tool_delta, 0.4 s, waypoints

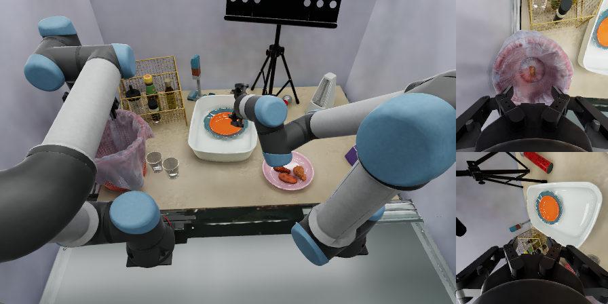R 11 600 757, -34 53 78, -12 79 -60, 68. L -412 580 663, 0 100 0, 99 0 11, 85. Camera 867, -1 75 67, 100 1 0

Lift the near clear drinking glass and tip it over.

R499436377516446480501 L500500500500500500499
